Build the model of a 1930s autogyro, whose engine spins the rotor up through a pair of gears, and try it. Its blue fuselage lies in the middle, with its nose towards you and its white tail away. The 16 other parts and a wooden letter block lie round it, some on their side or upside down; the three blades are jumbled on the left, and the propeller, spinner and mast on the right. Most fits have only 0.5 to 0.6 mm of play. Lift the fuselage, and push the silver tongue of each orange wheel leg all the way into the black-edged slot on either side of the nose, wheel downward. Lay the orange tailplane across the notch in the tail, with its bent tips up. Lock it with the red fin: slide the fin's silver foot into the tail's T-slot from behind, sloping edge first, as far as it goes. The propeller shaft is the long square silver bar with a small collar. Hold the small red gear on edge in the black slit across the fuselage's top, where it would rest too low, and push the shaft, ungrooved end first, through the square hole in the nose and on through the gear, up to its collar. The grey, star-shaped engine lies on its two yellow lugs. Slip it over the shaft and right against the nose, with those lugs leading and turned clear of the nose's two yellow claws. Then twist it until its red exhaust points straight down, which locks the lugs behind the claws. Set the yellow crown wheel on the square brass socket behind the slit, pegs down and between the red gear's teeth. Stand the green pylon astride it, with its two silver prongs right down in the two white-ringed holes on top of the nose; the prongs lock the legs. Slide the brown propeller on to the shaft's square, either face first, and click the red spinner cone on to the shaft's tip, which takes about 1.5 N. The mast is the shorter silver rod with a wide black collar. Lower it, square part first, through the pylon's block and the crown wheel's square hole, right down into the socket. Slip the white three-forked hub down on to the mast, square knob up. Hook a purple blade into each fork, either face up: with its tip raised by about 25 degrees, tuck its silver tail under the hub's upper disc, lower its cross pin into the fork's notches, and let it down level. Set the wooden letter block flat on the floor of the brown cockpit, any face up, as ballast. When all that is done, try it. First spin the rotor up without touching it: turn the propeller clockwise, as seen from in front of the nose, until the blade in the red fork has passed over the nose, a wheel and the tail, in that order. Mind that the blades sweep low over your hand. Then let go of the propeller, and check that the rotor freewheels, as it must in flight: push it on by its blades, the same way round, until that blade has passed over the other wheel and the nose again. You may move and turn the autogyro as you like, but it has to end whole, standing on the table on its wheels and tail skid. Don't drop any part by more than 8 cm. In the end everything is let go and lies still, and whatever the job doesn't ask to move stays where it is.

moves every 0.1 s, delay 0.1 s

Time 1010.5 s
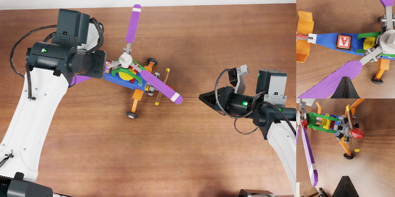C569 R538685322422550538554584501000 L463671341507589546599501484000

L496515500496499500500
L498510500
L499505500
hold
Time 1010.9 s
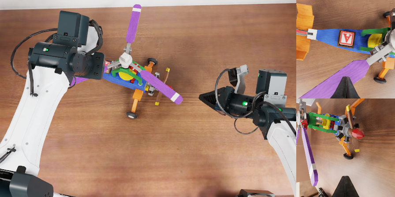C569 R538685322422550538554584501000 L462675341506590542599501485000

hold
hold
L498489511500499500500
L496478522500498500500
L496490527
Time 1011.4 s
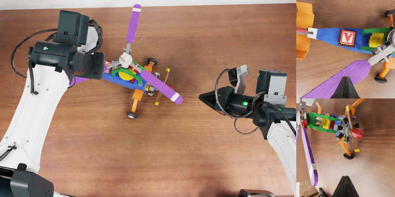C569 R538685322422550538554584501000 L461675342505591540599501486000

L497507525504498500500
L498520514
L499528504
L499528495
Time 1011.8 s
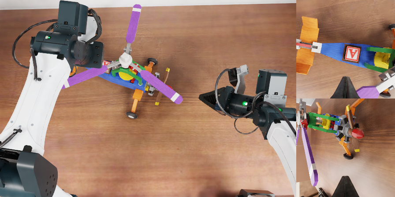C569 R538685322422550538554584501000 L460678350505590544599501488000

L500525491
L503514481499501500500
L505501473501503500500
L511489468503505499500
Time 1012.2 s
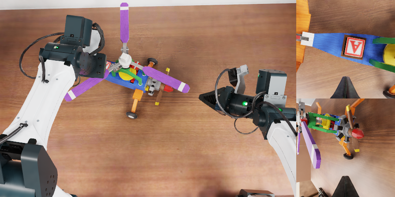C569 R538685322422550538554584501000 L459690344504592538599501488000

L517482469505506499500
L521484472505508499500
L521488476504508499500
L519491481503507500500
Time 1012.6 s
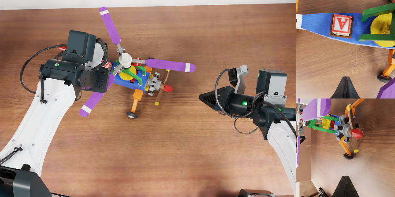C569 R538685322422550538554584501000 L464688335507591540598501481000

L518491485503507500500
L518490487503506500500
L517489488503506499500
L514479490503505499500
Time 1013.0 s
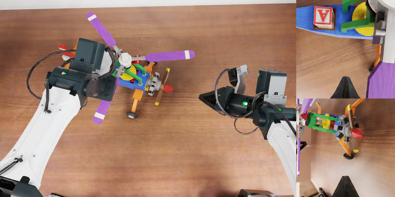C569 R538685322422550538554584501000 L469688331509591539597501476000

L511471492503504499500
L508459495503503499500
L508446503506502498500
L506455505507501498500
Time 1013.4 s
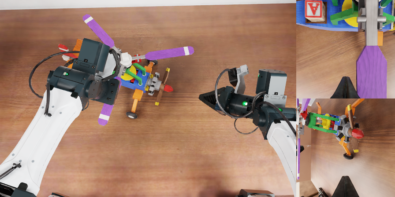C569 R538685322422550538554584501000 L471684328509593536596501473000

L506470504506501498500
L505482500504501499500
L505483500504501499500
L505483501504501499500
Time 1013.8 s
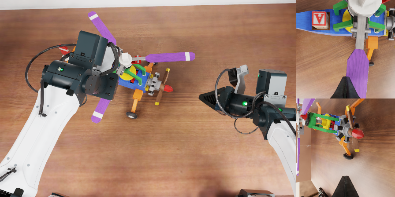C569 R538685322422550538554584501000 L471678329510592538596501473000

L505483501504501499500
L504486501504501499500
L502490500
L500493499
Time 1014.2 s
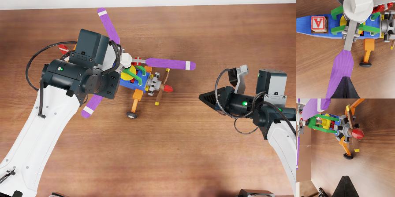C569 R538685322422550538554584501000 L473675329511591540596501471000

L500496500
hold
hold
hold
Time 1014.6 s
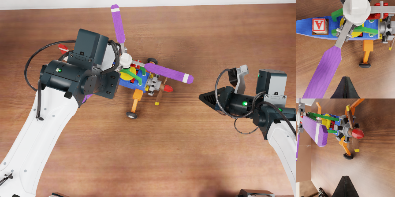C569 R538685322422550538554584501000 L473674329512590541596501471000

hold
hold
hold
hold
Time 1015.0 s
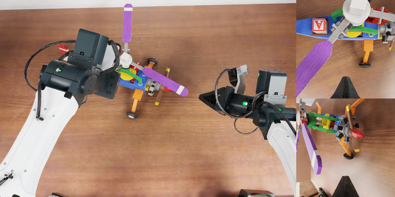C569 R538685322422550538554584501000 L473674329512590541596501471000

hold
hold
hold
hold
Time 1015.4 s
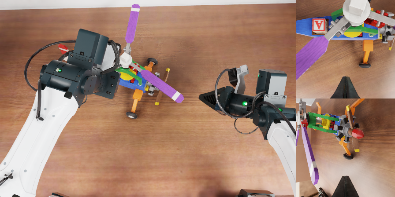C569 R538685322422550538554584501000 L473674329512590541596501471000

hold
hold
L492490510500497500500
L484479519500494500500
L480487527501492500500
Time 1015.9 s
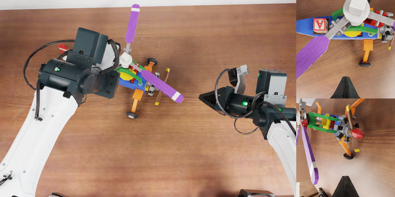C569 R538685322422550538554584501000 L472671329511590542596501472000

L478505527499492500500
L480517521496493501500
L485515519497494500500
L489513516499496500500
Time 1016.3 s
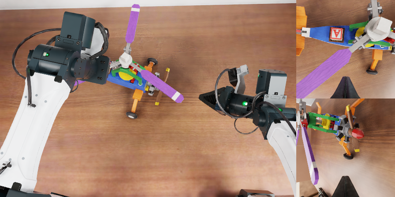C569 R538685322422550538554584501000 L466669336508590543598501480000

L491513514500497500500
L492515511499497500500
L492518509497497500500
L491521508496497500500
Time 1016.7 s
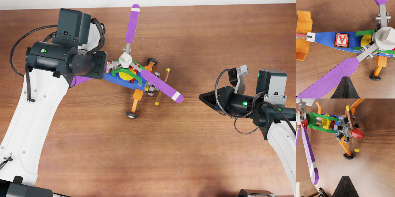C569 R538685322422550538554584501000 L464669340507589545598501483000

L491522508496497500500
L492522507496497500500
L494521504496498500500
L495521502496499500500
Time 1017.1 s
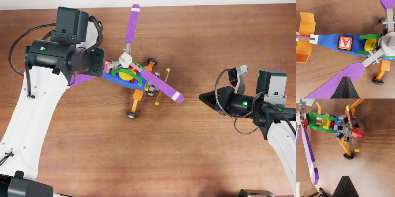C569 R538685322422550538554584501000 L463670342507589546599501484000

L496520500495499500500
L496520499495499501500
L496520499495499500500
L496520499495499500500
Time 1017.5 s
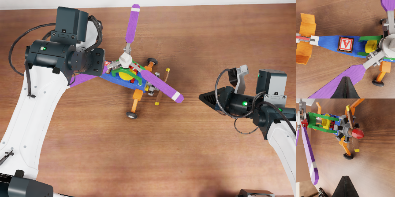C569 R538685322422550538554584501000 L462671342507588546599501485000

L496517500495499500500
L498510500497499500500
L500504500
hold
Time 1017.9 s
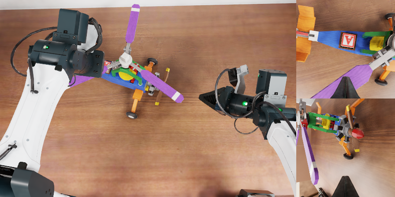C569 R538685322422550538554584501000 L461675342505590542599501486000

hold
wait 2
L498490509
L496479519500498500500
L497492523
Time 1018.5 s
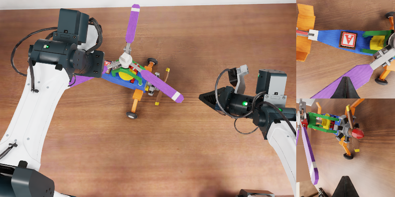C569 R538685322422550538554584501000 L461675343505592540599501486000

L498509521504498499500
L498522511
L498530501
L499527494
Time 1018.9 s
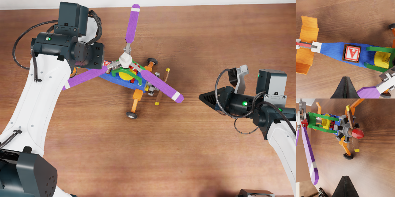C569 R538685322422550538554584501000 L460678349505590544599501488000

L500522491498501500500
L503512481
L506500474501503500500
L511491469503505500500
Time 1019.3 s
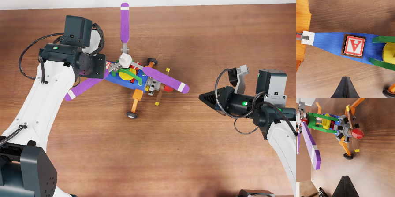C569 R538685322422550538554584501000 L460689345504592539599501488000

L517485469505507499500
L520486473504508499500
L520490477503508500500
L519492482502507500500
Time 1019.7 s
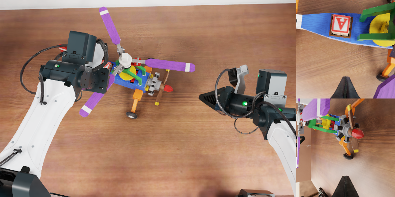C569 R538685322422550538554584501000 L464687336507591540598501482000

L517493485502507500500
L515492487502506499500
L515491488502506499500
L514481490502505499500
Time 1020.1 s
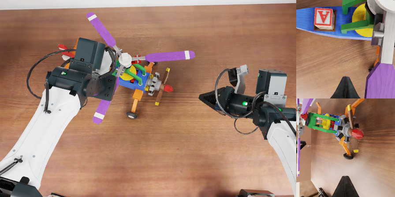C569 R538685322422550538554584501000 L469687331509591540597501476000

L511472491502505500500
L508459495503503499500
L507447503507502498500
L506456505507502498500
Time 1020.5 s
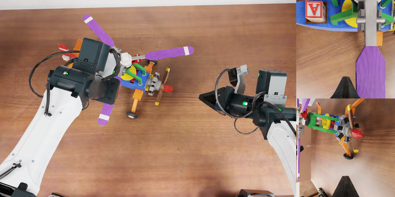C569 R538685322422550538554584501000 L471684328509593536596501473000

L505470504506502498500
L504480501505501499500
L504483500504501499500
L504483500504501499500
